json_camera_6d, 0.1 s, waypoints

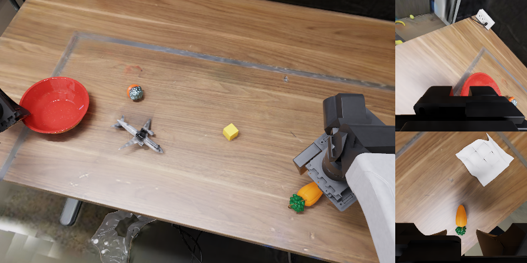R 241 113 683, 26 27 93, 58 72 -38, 74. L -415 -41 811, 2 -32 95, 84 -51 -19, 6. Camera 751, 0 -46 -89
{"right": {"position": [0.241, 0.113, 0.683], "rotation": [0.769, -0.639, -0.030, 0.584, 0.720, -0.375], "gripper": 0.074}, "left": {"position": [-0.415, -0.041, 0.811], "rotation": [-0.547, -0.797, -0.256, 0.837, -0.513, -0.192], "gripper": 0.006}}

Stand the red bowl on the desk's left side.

{"right": {"position": [0.239, 0.113, 0.685], "rotation": [0.766, -0.641, -0.047, 0.580, 0.722, -0.378], "gripper": 0.074}, "left": {"position": [-0.416, -0.037, 0.812], "rotation": [-0.538, -0.807, -0.243, 0.842, -0.502, -0.199], "gripper": 0.000}}
